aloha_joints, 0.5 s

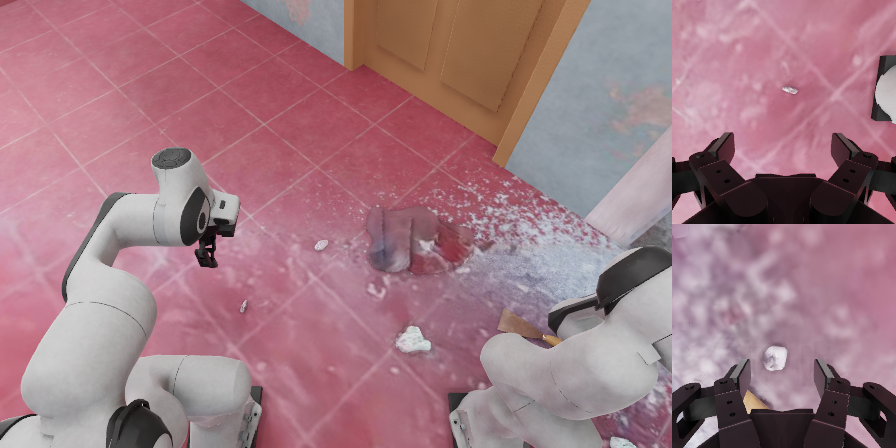R joints -60 0 -2 -173 -1 171 52, 136 -591 43, -3 4 -100, -38 92 5, 56. L joints 0 -40 1 -154 1 112 46, 326 350 317, -2 1 -100, -100 0 2, 85. Camera -146 27 1191, 53 3 -85, 3 -100 -1
[0.008, -0.705, 0.011, -2.683, 0.019, 1.954, 0.802, 1.00, -1.048, 0.001, -0.028, -3.025, -0.013, 2.978, 0.906, 0.66]

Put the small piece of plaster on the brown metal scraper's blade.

[0.008, -0.705, 0.011, -2.683, 0.019, 1.954, 0.802, 1.00, -1.066, 0.121, -0.001, -3.003, 0.066, 3.101, 1.040, 0.66]
